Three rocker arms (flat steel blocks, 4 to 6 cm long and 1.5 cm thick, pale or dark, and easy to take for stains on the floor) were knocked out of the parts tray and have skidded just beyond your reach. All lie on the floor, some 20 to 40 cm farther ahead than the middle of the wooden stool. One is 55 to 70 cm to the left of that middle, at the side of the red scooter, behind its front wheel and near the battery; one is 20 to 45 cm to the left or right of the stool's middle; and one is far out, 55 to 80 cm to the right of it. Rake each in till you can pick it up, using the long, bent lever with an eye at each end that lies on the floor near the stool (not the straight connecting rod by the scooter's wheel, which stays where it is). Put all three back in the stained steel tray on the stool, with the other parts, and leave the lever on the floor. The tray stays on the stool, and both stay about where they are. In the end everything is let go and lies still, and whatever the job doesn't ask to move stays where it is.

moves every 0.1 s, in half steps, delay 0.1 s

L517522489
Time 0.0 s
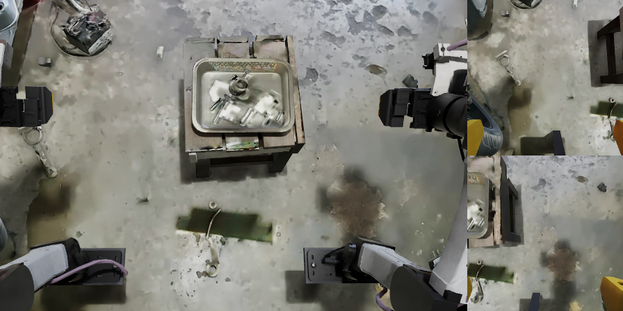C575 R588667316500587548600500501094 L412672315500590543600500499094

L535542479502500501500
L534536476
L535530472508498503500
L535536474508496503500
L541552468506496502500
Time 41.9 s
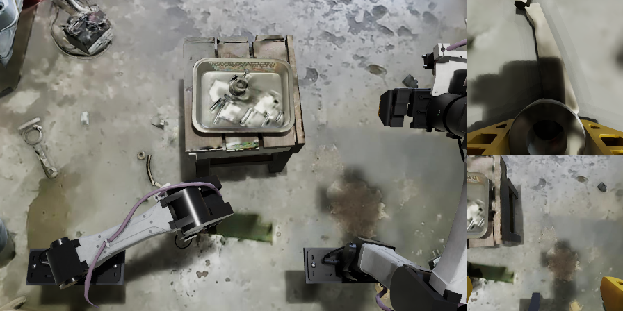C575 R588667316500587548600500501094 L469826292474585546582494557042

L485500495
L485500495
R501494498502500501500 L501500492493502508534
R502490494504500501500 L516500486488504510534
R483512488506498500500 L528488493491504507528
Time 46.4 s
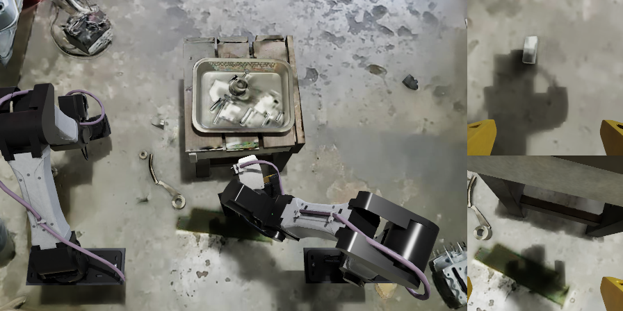C575 R518753294483585549594500533094 L405794346487590541596502526075

R439550499508496503500 L468522531482512491500
R454534503508498503500 L479528512484510492500
R454536503508498501500 L482542504482510491500
R448542503508498501500 L480548503478510490500
R441556500506496500500 L471546521481510489500
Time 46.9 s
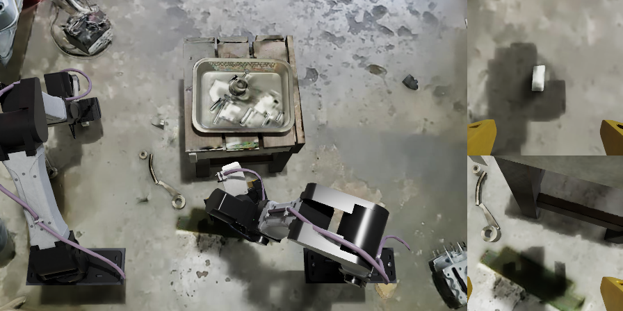C575 R508763293479584550593501538094 L398792357489592537598504521075

R462538499506498500500 L480538510486508491500
R461538501506496500500 L489556496488506491500
R451544501506494500500 L498580482484506490500
R441558500506492500500 L500598477481504489500
R441564498505490498500 L502582465481504489500
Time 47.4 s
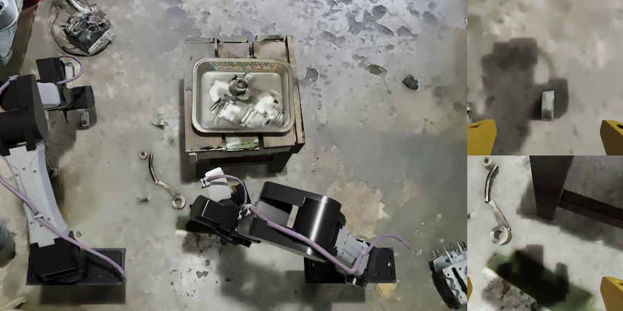C575 R499774292477584549591501542094 L393796367490593536598504517075

R441564498503490499500 L505556463485502488500
R441560500503488499500 L507538464489502490500
R441560500502488501500 L508534467489500490500
R439562499503486499500 L507536462487500489500
R445558499503486499500 L507536462489500490500
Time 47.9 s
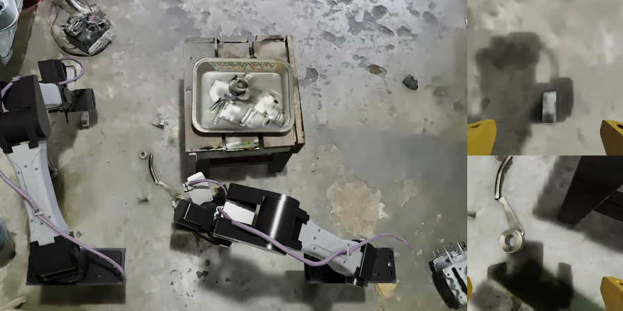C575 R487787292474584548589501546094 L392800367490594534599504516075

R444560501501486498500 L508538460489500490500
R448558503501488498500 L508538460487500489500
R451554501501488498500 L508538460487500489500
R471540498501490496500 L508538460487500489500
R478534496499490496500 L508538460487500489500
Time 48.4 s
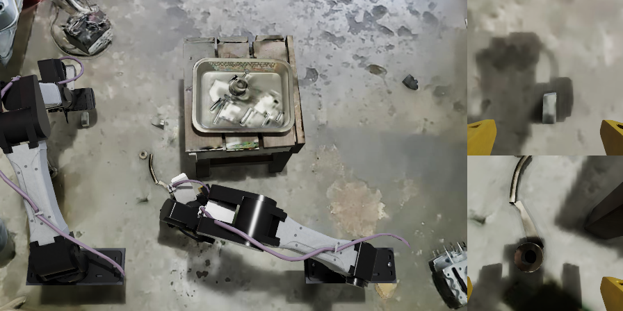C575 R477797293471583547586502550094 L392800368491593534599504515075

R478532496499490496500 L509538458487498489500
R477532498499492496500 L509538458487498489500
R482530498499492496500 L509538458487498489500
R486528497499492496500 L509538458487498489500
R488524498501494496500 L509538458487498489500
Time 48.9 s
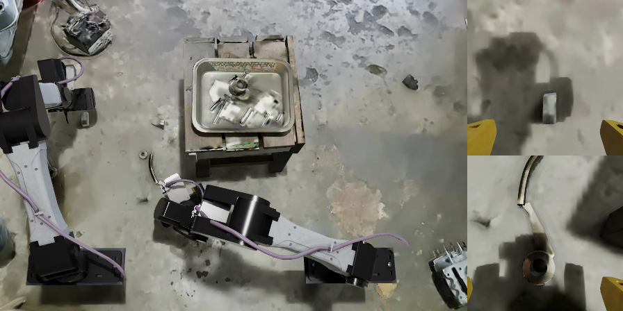C575 R472802294469583546585502553094 L392800368491594534599504515075

R490524498501494496500 L508534465491498490500
R490524498502494494500 L508526473492500493500
R492524497500494494500 L507514481495500496500
R497520497499494496500 L507510488
R499516496501496496500 L505510487
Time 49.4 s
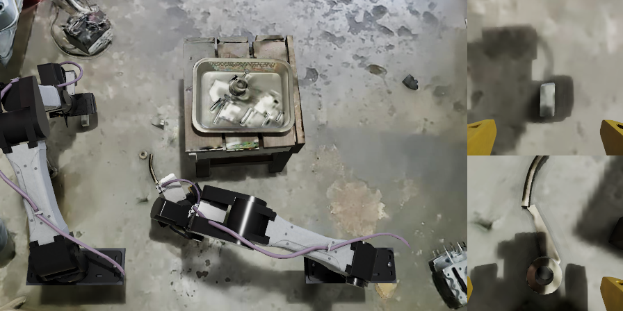C575 R470805295469584545584501554094 L392804364494595531599501515075

R501514496 L505508487
R501512496 L505510487
R499510497 L505510487
R499510497 L505510487
R499510497 L505510487
R501512496 L505510487
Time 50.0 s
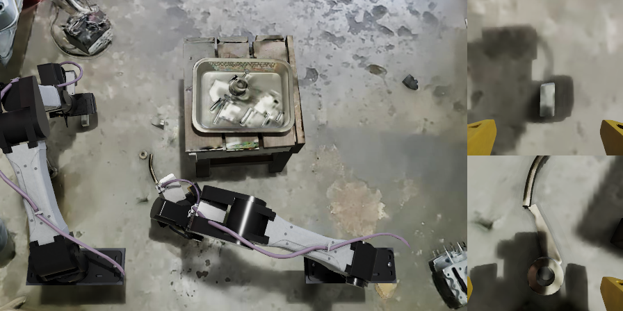C575 R469805295469584545584502555094 L392804364494595531599501515075

R501512496 L505508487
R503510497 L505508487
R501508496 L503506491
R501506496 L503504492
R501506496 L503504492
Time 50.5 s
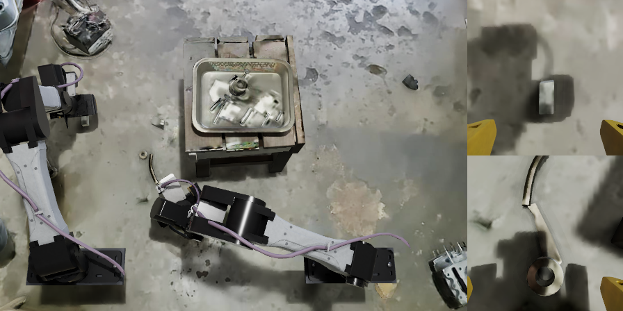C575 R469806295469584545584501555094 L393804364494595530599501515075

R501506496 L502504494
R501506496 L502504494
R501506496 L502504494
R501506498 L502504494
R503504499 L502502494
L502502494
L502502494
L501502496
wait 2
L503528486504500499490
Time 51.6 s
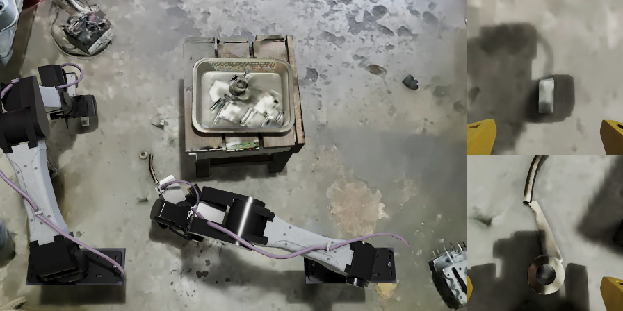C575 R469807294469584545583500556094 L393805363495595530599501515075

L504556476510502502490
L506556472506502500495
R502520511503496503486 L505568470506504500489
R503540520506494506486 L500566489516504502489
R508540520506494506493 L497548497514504503495
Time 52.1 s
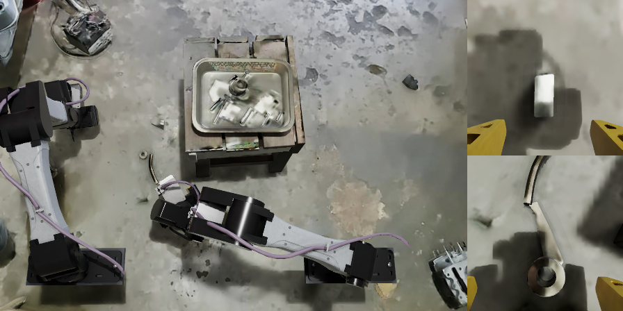C575 R469808294467583546582501557084 L394815360494593537599500515058

R512550515504494501494 L498542499506504502500
R502554518503496503494 L493532525508504503500
R498550516 L490522539511504504500
R502544513 L488516538511504504500
R498532512 L491516531509504503500
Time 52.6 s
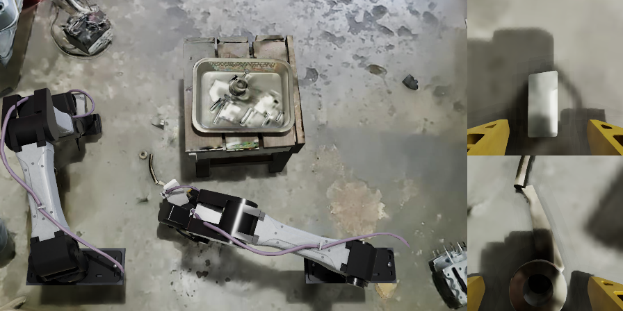C575 R471820295465581547580499560075 L394826359494592540599500515056

R491524514500502506500 L490518526508502503500
R491510514500502506460 L492508523508502503460
R493502512498502506460 L496508511504502501460
R495496513498502506460 L497508501501502503466
R493496512498502506460 L498502499501502503481
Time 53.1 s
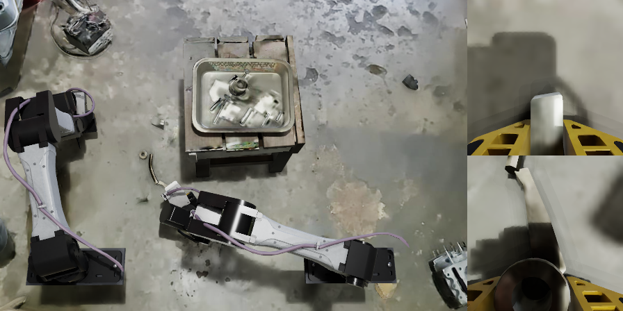C575 R471825295465581547580499561042 L393828362494590543599500514020

R493496512498502506460 L498502499499502502481
R493496512498502506460 L498502499499502502481
R484476515498502506490 L496484511
R472458518499502508490 L492464523503502503490
R477436515499502508490 L496440518
R484414515499500508490 L500418513505504504490
R505388508499490508490 L520384520508508503490
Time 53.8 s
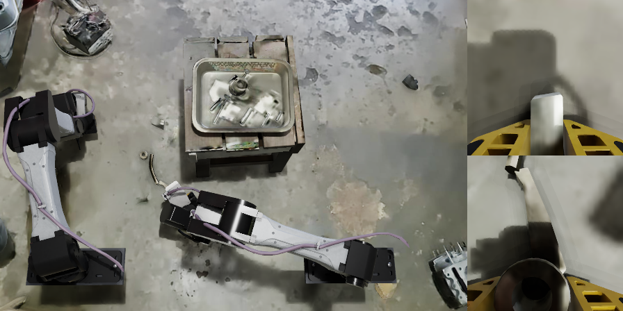C575 R472824294466582546579498561042 L394827359495591541599499514020

R514368507499480508490 L536352541515514505490
R496388511500484511490 L523368559519512507490
R497404509500478511490 L532380558517514506490
R508416501500472511490 L536394534511514504490
R527422495498470506490 L542398519508514503490
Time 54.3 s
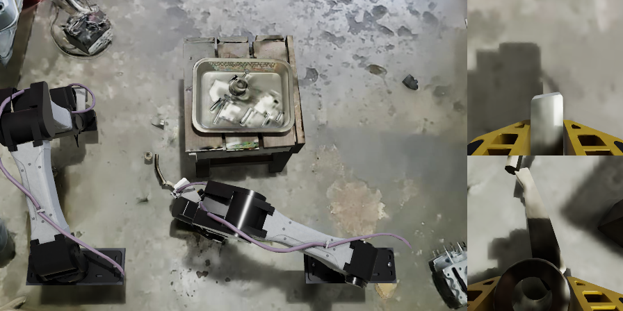C575 R480812294464584542575498567042 L398813358496591541599500511019

R531426496499468504490 L546388527511516504490
R527426495498464506490 L547380534516516504490
R523426495500462506490 L547378534516516504490
R530428494500462506490 L549382530514516503490
R538432490500462506490 L550384527514518503490
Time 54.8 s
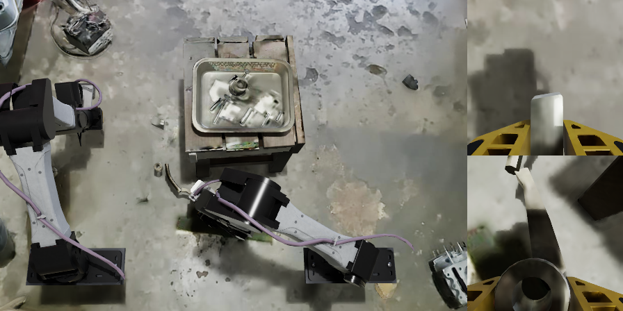C575 R495804290462587531559497580042 L408798355499592540600499503019

R544434490498462506490 L553384523514518503490
R548440492498464506490 L554386522514518503490
R548442492500466506490 L556386522514518503490
R548444492501466509490 L554388522515516501490
R524450494501474509490 L541408523515514501490
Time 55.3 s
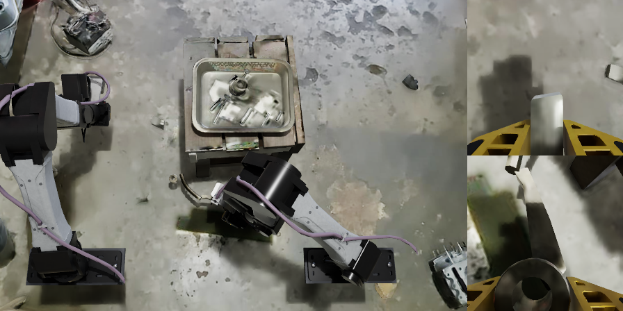C575 R512799288463590522544497590042 L417783354503591540600499494019

R525454494501476509490 L541408521515512501490
R533454497500478511490 L546406514510514502490
R550454497501478509490 L555394511512516502490
R533460497501482509490 L545404523516512502490
R532462494501482509490 L544406520517512500490
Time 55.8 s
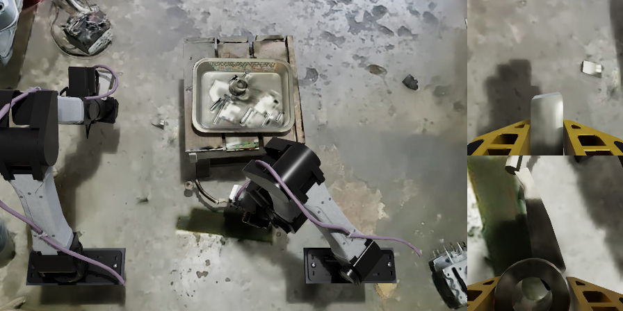C575 R526795287464592517536496593042 L426772353506591540599499486019

R539460497502482511490 L547408511513512500490
R552458502502484511490 L556402505511512500490
R535464498502484511490 L548410515513510498490
R531468492500484511490 L545406523517508500490
R534470493500484511490 L549402524517508500490
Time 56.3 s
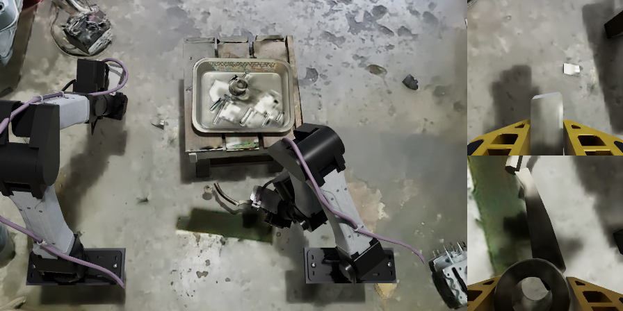C575 R539793286467593515532496595042 L434761352510591540598499479019

R548468490500486511490 L559386532522510499490
R538470490500488511490 L551388542524508498490
R534472487500486511490 L553384541524508498490
R536472489500488511490 L557386529522508499490
R543470492502490511490 L568382523520510499490
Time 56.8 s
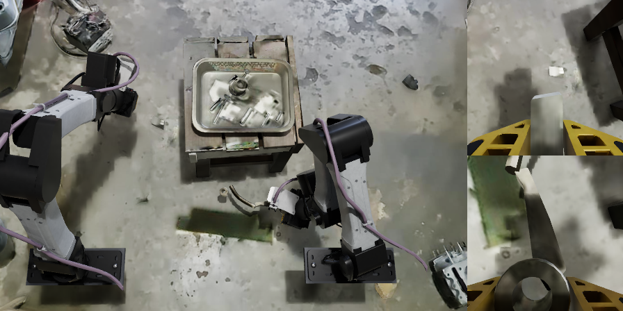C575 R552792286469594513531497595042 L443751351513591540596499472019

R524472492504488512490 L556394529522508499490
R521472495506488513490 L556394529522506497490
R528474493503490514490 L560396522520508499490
R538472495503494514490 L572390518520510499490
R522474499508492513490 L557396525522506497490
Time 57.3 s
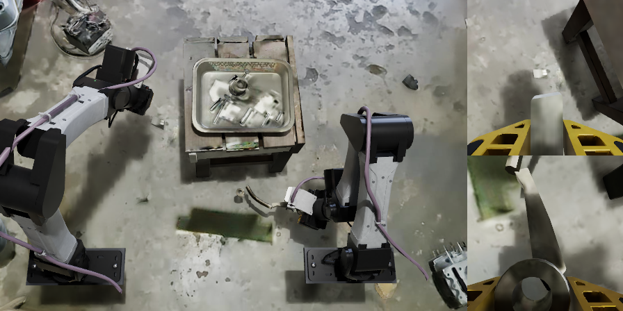C575 R564791285471595512533498595042 L455742349517591538593498463019

R519476511514490514490 L558396523523506495490
R529478515512494513490 L562398518520506497490
R543478522513498511490 L578394513520510497490
R527478531517496511490 L562402518521508495490
R534478523518498509490 L564416517518508496490
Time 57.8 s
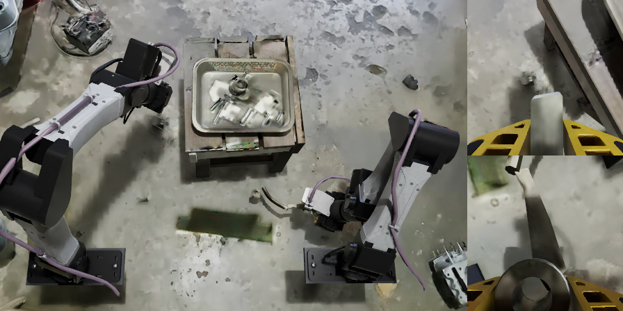C575 R574791284472595511535500594042 L466735348520590538590499457019

R546480508512502509490 L572428511513508498490
R555480501510506508490 L584436509511510498490
R555480511515504505490 L593442508511512498490
R554480511516504504490 L588456504509510499490
R552482508514504503490 L588456504509510499490
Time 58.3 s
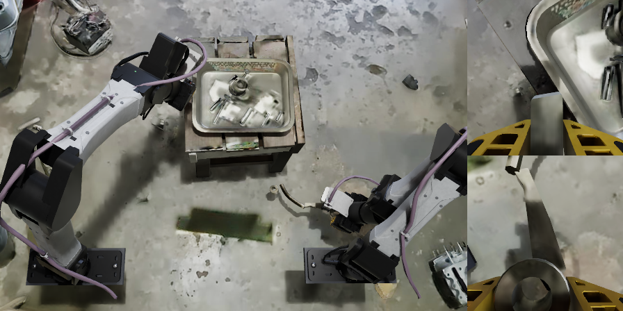C575 R586790283472595513542499591042 L480727348524589538586499448019

R531482509512502502490 L563458508509504499490
R518482509512500502490 L564454510510504497490
R514482509511502504490 L571454509510506497490
R516482508511504506490 L587452506511510498490
R512482513511504504490 L569458504511508498490
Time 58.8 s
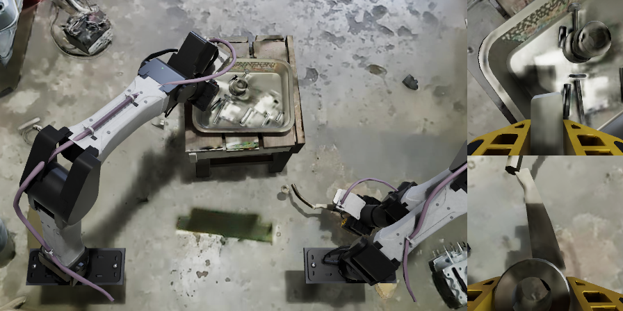C575 R594790282473595515545499589042 L496724346527590535581499441019

R505482515511502504490 L568460505510506495490
R497482514509500503490 L572460507510506497490
R496482511509502505490 L585458507510508497490
R495482513509502505490 L596462500510512495490
R495482513509502503490 L597464501510512495490
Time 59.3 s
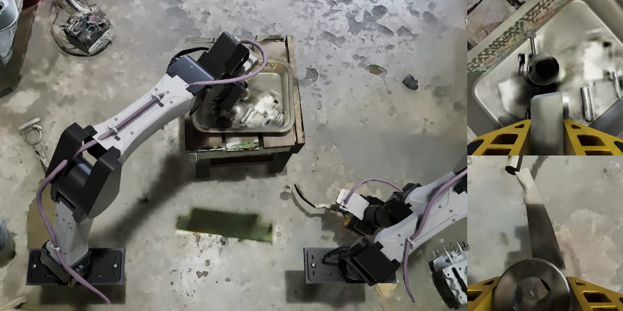C575 R596790282473595516545498589042 L510722345530589533576499435019

R495482513509502503490 L590466503508512495490
R495482513509502503490 L590478505508510495490
R495482513509502503490 L591486507508512495490
R495482513509502503490 L583492505508510496490
R495482513509502503490 L566514507505508498490
